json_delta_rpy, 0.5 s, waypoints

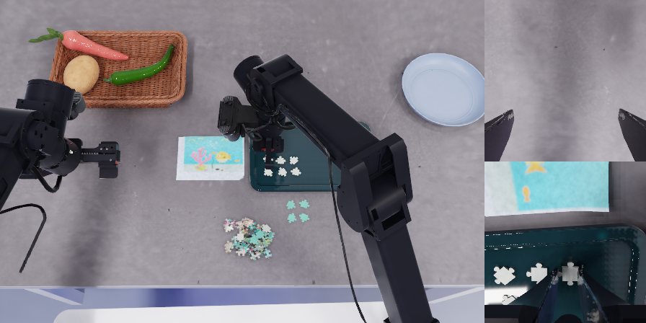R 408 -80 21, -1 -1 -100, 100 -8 -1, 16. L 312 264 139, 24 0 -97, -1 -100 0, 87. Camera -4 -3 848, 41 -2 -91, -3 -100 1

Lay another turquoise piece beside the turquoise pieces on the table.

{"right": {"position": {"x": 0.0, "y": -1.1, "z": -4.6}, "rotation": {"roll": -0.1, "pitch": 0.3, "yaw": 0.2}, "grip": 0.25}, "left": {"position": {"x": -0.4, "y": 0.0, "z": 0.8}, "rotation": {"roll": -0.1, "pitch": 0.6, "yaw": -0.2}, "grip": 1.00}}
